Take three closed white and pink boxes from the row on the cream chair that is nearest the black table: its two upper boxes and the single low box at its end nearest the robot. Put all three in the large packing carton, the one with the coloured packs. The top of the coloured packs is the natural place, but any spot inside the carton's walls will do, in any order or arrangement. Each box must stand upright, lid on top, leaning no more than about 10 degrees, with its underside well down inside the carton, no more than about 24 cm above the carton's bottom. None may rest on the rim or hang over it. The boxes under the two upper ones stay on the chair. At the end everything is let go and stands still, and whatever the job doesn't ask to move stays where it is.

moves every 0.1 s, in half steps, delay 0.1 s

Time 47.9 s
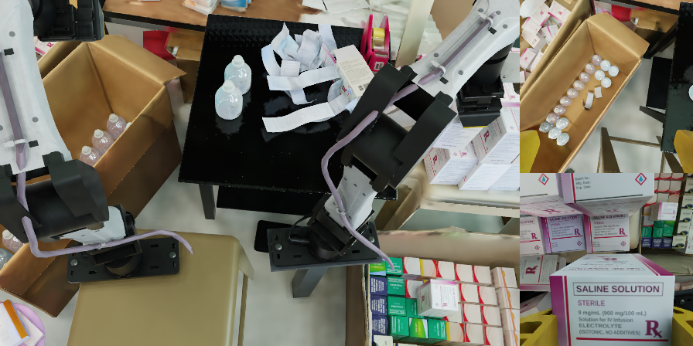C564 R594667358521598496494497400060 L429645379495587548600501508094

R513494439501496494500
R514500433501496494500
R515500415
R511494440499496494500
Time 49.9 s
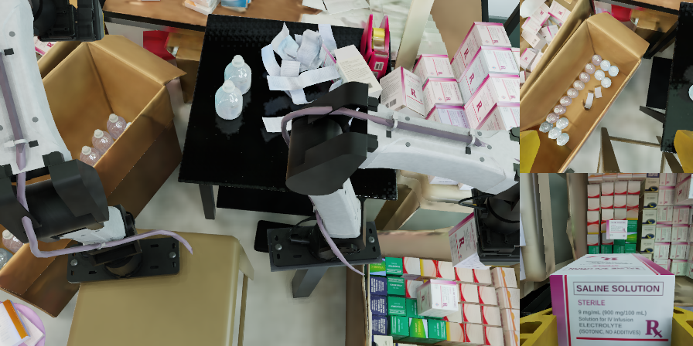C564 R600684307527596500492502400060 L429645379495587548600501508094

R494546485502498498500
R496556488
R488574486
R488552490
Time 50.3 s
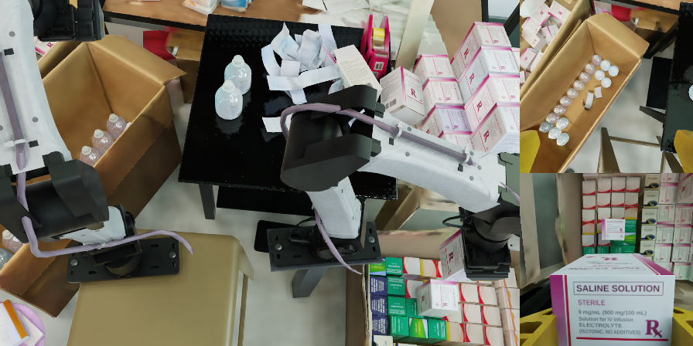C564 R599695304528596501493503400060 L429645379495587548600501508094

R491550491502500498500
R496558490503502493500
R486576490
R487554494
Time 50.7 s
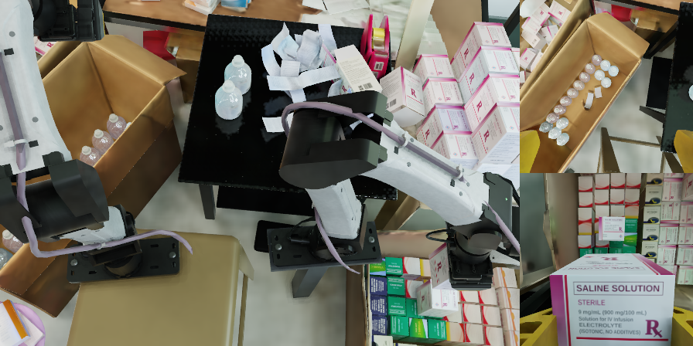C564 R598706303530595501493503400060 L429645379495587548600501508094

R489556496
R495566495
R489584494504502501500
R483562497505502505500
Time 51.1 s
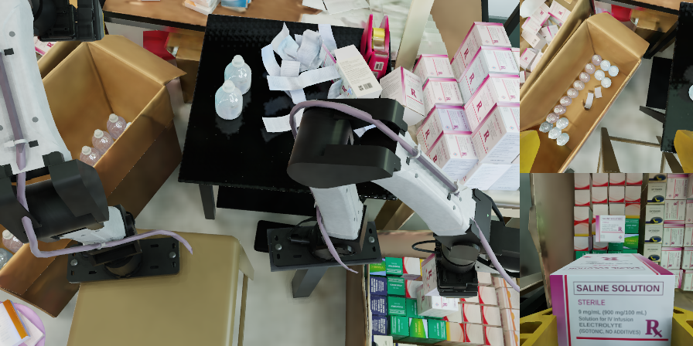C564 R597716302532595501493504400060 L429645379495587548600501508094

R486560498505502503500
R497566496
R491582497
R482562503503500508500
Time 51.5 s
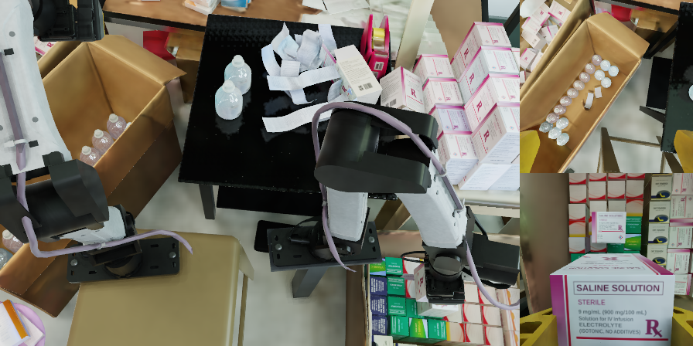C564 R597727301533594502492505400060 L429645379495587548600501508094

R486560502503502508500
R498568498
R494584499
R480564503503502508500
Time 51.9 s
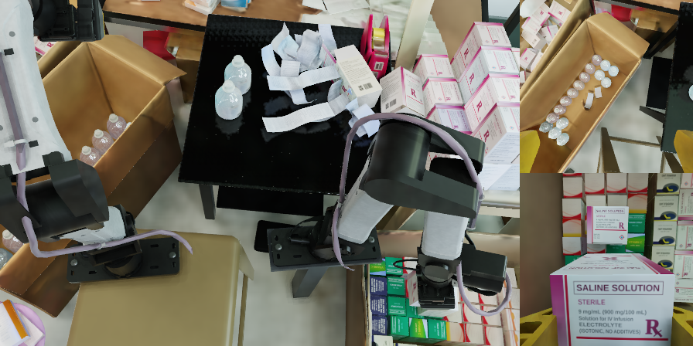C564 R597739301533594502493505400060 L429645379495587548600501508094

R482562503503502508500
R494568499
R492580499
R484562503503502508500
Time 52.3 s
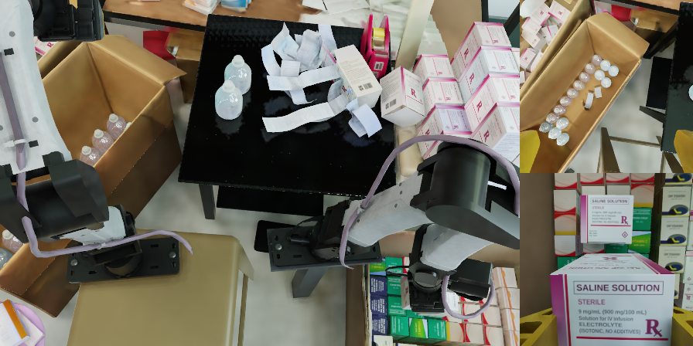C564 R596750301532595502493505400060 L429645379495587548600501508094

R488550502
R502542498
R504542497
R502538498
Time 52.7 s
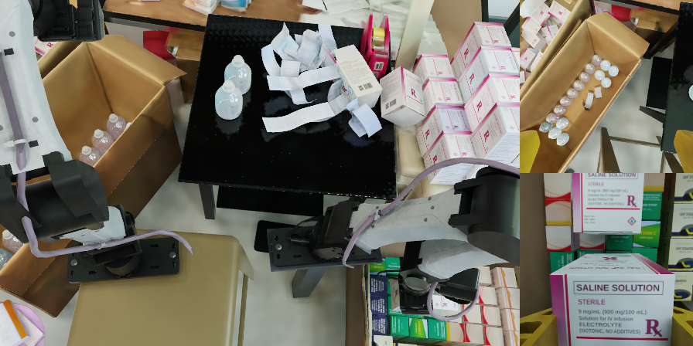C564 R594760302529596503493505400060 L429645379495587548600501508094

R506530497
R504526497
R504522497
R504522497
